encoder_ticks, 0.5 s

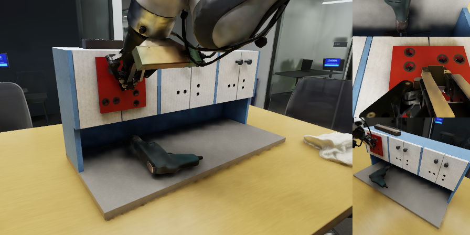R joints 31 11 3 -117 -50 158 67, 595 383 257, 62 9 -78, -15 99 0, 21. Camera 43 545 360, 83 -46 -31, -47 -88 3
2404,2177,2077,714,1476,3845,2814,21

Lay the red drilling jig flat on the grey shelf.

2410,2164,2072,701,1447,3859,2842,0
